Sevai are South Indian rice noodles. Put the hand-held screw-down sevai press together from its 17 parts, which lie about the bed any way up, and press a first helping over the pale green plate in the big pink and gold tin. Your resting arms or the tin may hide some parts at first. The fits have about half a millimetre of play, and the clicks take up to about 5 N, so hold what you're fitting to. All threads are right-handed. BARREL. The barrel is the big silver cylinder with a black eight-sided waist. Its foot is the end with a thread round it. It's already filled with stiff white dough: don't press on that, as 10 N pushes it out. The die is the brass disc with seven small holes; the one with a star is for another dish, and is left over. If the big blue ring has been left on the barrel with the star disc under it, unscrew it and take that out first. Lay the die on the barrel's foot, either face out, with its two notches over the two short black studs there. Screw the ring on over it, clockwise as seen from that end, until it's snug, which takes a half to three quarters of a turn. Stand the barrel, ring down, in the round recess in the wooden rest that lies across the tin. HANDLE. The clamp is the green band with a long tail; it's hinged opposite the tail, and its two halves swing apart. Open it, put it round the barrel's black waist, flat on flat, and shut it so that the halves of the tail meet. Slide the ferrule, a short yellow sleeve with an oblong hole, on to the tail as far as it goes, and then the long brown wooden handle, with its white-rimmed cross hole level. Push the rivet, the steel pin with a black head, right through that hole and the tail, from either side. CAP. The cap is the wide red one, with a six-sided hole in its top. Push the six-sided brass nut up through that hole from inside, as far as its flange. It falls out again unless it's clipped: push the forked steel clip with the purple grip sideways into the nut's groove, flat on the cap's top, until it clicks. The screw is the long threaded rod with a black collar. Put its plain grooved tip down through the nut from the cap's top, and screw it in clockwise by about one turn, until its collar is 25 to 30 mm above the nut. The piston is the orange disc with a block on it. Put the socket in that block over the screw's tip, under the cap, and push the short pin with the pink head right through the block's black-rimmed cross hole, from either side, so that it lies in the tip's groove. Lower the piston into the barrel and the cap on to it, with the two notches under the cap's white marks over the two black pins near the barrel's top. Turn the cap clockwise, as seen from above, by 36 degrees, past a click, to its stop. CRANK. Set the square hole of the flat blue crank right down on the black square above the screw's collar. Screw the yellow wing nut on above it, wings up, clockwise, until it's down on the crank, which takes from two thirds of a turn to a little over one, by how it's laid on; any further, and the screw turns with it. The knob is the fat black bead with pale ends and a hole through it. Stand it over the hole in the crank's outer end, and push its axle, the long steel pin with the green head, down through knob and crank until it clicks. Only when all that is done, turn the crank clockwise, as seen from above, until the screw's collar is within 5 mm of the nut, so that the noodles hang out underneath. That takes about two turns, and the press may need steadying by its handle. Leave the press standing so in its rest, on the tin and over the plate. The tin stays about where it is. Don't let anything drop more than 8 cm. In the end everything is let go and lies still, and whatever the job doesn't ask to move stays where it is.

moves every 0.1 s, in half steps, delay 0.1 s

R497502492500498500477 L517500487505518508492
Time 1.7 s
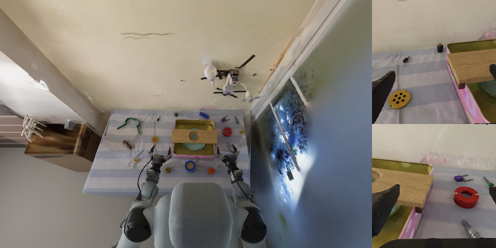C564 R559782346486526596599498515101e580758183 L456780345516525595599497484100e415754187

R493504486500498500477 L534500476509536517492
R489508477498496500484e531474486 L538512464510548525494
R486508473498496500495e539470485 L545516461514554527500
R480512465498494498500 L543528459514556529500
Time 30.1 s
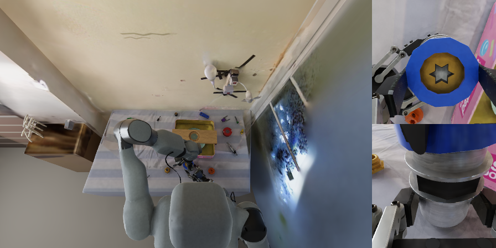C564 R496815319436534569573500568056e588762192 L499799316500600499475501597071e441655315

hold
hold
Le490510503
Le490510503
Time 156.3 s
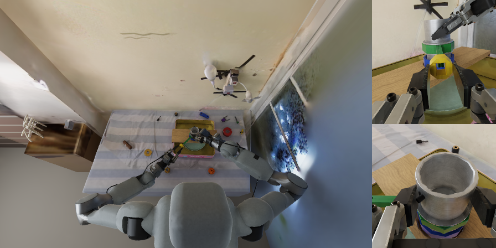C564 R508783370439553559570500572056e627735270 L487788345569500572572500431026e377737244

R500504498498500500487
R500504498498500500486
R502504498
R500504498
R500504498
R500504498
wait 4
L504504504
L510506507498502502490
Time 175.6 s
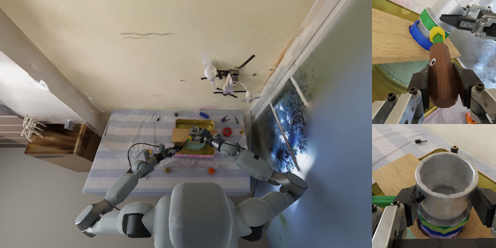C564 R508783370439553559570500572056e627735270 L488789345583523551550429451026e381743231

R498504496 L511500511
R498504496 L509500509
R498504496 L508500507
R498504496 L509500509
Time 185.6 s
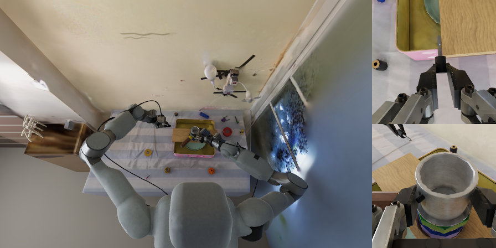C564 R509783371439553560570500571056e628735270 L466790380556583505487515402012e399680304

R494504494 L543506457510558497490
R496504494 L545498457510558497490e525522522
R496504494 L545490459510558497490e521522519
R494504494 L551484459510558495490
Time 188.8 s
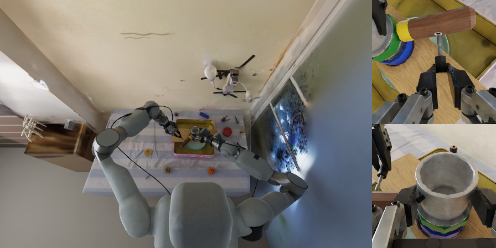C564 R509783371439553560570500571056e628735270 L484789362551583478432524431012e405686310

R494504494 L504500496e490514495
R496504494 L502500498e488518495
R496504494 L509498493
R494504494 L513498491
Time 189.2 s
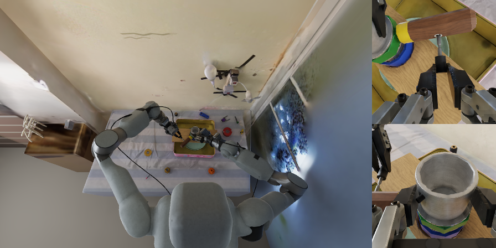C564 R509783371439553560570500571056e628735270 L485789361551583478432524431012e404688309

R494504494 L509498493
R496504494 L509498493
R496504494 L509498493
R494504494 L509498493e492510495
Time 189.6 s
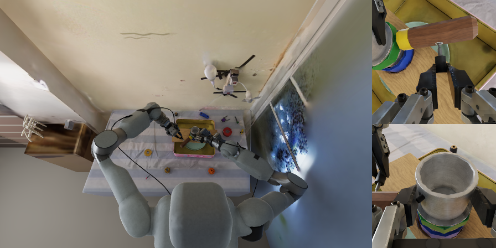C564 R509783371439553560570500571056e628735270 L487789359551583478432524431012e403688309

R494504494 L509500493e492512495
R496504494 L513500489
R496504494 L511498489
R494504494 L509498491
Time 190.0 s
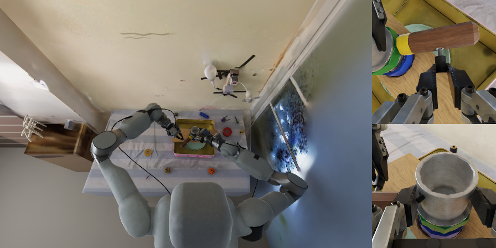C564 R509783371439553560570500571056e628735270 L488789358551583478432524431012e402689308

R494504494 L506500494
R496504494 L506500494
R496504494 L506498494
R494504494 L506498494
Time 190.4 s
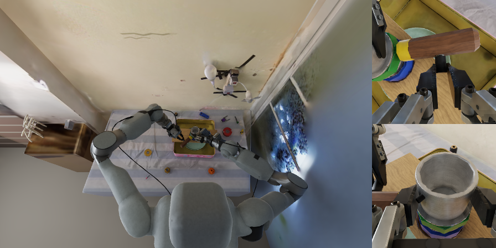C564 R509783371439553560570500571056e628735270 L490789357551583478432524431012e402689308

R494504494 L506500494e494510498
R496504494 L506500494e496510498
R496504494 L506498494
R494504494 L504498496
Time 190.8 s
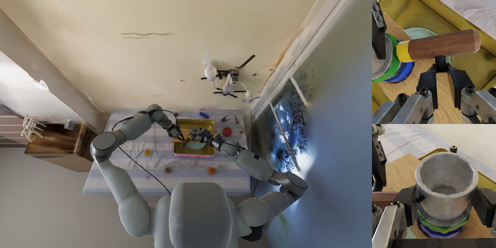C564 R509783371439553560570500571056e628735270 L490789357551583479432524431012e401690308

R494504494 L504498496
R496504494 L504498496
R496504494 L504498496
R494504494 L504500496
R494504494 L504500496
R496504494500498500516 L504500496500502500523
R496504494500498500516 L504500496500502500523
R494500496500500502513 L502500498500500500520
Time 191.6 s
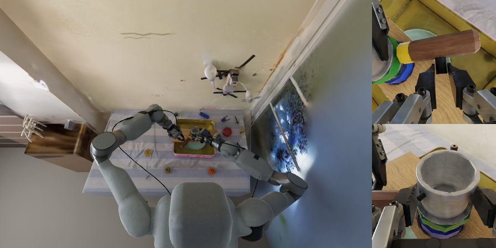C564 R508785369439554558569500572067e628735270 L491789356551583478431524431028e401690308

R498492504 L498500504500498500507
R498492504 L498500504
R498494504 L496500504
R498494502
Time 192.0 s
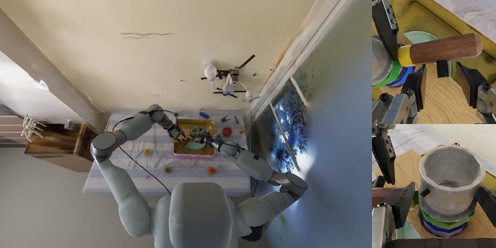C564 R508785369439553559570500572071e628735270 L491789356551583478432524431034e401690307

R498494502
R502492498 L490484505
R506490494 L481470509
R513490491 L496446494501488492500
R515492491 L514432475501476486500
R513490489 L536436444499462478500
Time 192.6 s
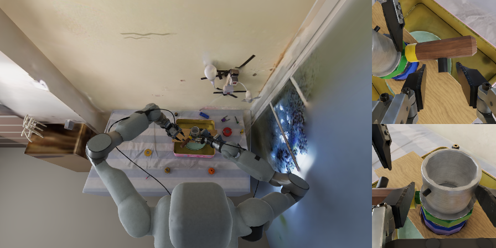C564 R509783368439553559570500572071e629733269 L489780355557581483440527424034e394688301

R515488487 L557442424498454472500
R517482485e519470489 L571456398494458472500
R519480483e521466489 L581464391492462475500
R527478486 L593492388481490491500
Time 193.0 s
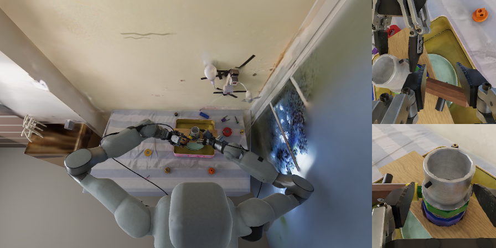C564 R513780365439553559570501572071e632729266 L502770341573568506476533409034e383688289

R533480488 L602516386472516502500e540520559
R536488494 L598540412473526508500e572526593
R536494498 L589558422473530510500
R534500500 L568590444479524509500
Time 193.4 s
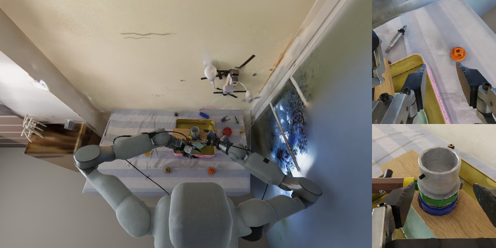C564 R518777364439553559570500572071e636724263 L519776323570570484464516408034e389692296

R534502500 L549614463486516507500
R530502502 L530620470486510507500
R528502502 L528608474488510505500
R524500502 L519584481492508503500
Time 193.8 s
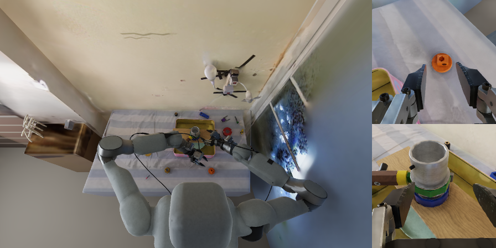C564 R524777363439553559569500572071e638721259 L530799315563570468452503412034e405703310

R524502502 L515564485494504504500
R516502503 L506532494
R508502503 L502512496
R504502502
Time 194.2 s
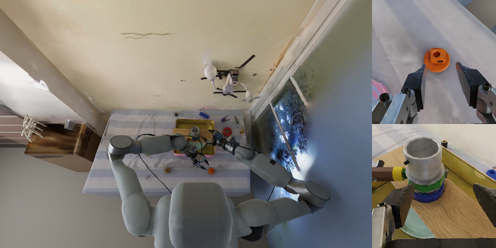C564 R526777363439553559570500572071e639719258 L531807313562570465451500413034e411708313

R504502502
R504502500
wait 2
L510508495507506510510
L521516489513510519510
L531512484515514521507
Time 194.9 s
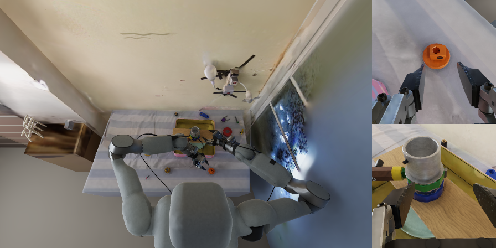C564 R527777363439553559570500572071e639719258 L533809312555576466448500415042e416707315

L527518486515512523500
L523522487511508515500
L519524487506506506500
L513528491
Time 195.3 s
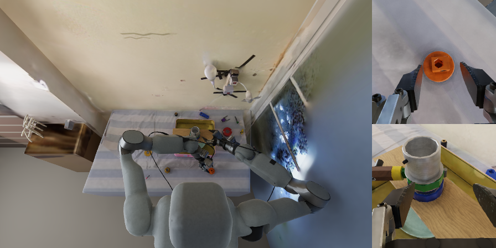C564 R527777363439553559570500572071e639719258 L538813309545584469442501418044e426705320

L515528491
L506518494
L500506496e496514496
Le494510496
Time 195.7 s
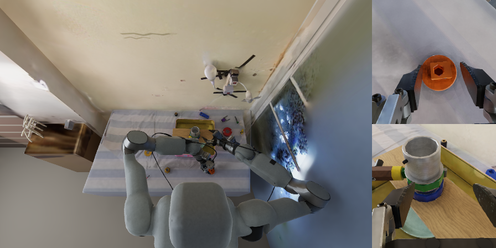C564 R527777363439553559570500572071e639719258 L540817308544584469442500419044e428708320

hold
hold
hold
L500500502500498502466
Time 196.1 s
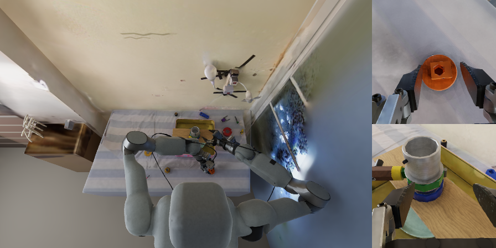C564 R527777363439553559570500572071e639719258 L540817308544584469442500419044e428709320

L500500502500498502466
L500500500500500500475
L500500500500500500488
L500500500500500500488
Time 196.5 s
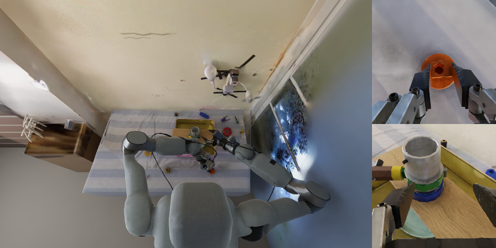C564 R527777363439553559570500572071e639719258 L540817308544584469442500418023e428708320

L500500500500500500488
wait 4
L500482500
L500466498
L474464492502480500490
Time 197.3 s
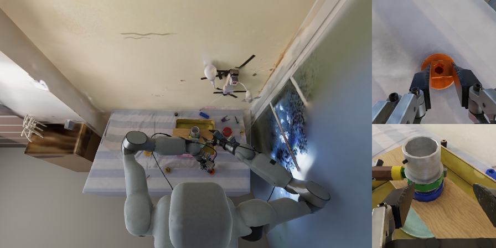C564 R527777363439553559570500572071e639719258 L539814308543584469442499418023e424708318

L447474483502460500490
L426488463498450498490
L425492451496446498490
L419498449496442500490
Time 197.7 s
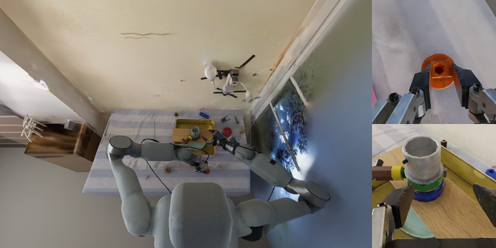C564 R527777363439553559570500572071e639719258 L526812306551585488476501403023e405708308

L423496449498444498490
L425496449498446498490e414508410
L425496451496446498490e427498415
L448512461498464500490
